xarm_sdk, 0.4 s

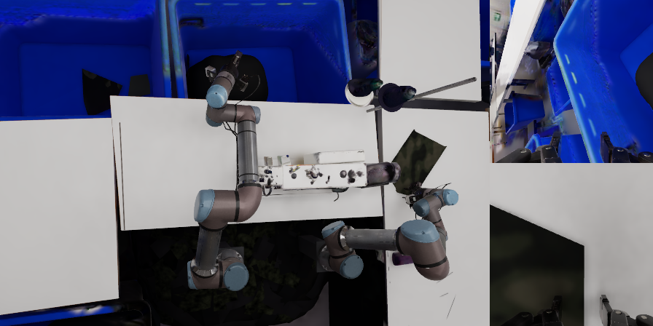R 317 -725 22, 0 0 -100, -96 28 0, 45. L 951 261 223, 72 -38 -58, -51 27 -82, 45. Camera 455 557 1648, 3 -22 -97, -2 -97 22
right.set_servo_cartesian([316.6, -724.7, 22.3, -180.0, -0.1, -106.3])
right.set_gripper_position(433)
left.set_servo_cartesian([950.9, 260.8, 223.1, -125.3, -0.2, -117.8])
left.set_gripper_position(440)

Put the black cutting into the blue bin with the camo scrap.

right.set_servo_cartesian([316.6, -725.2, 19.0, -180.0, -0.1, -106.1])
right.set_gripper_position(143)
left.set_servo_cartesian([950.9, 260.8, 222.7, -125.3, -0.2, -117.8])
left.set_gripper_position(438)
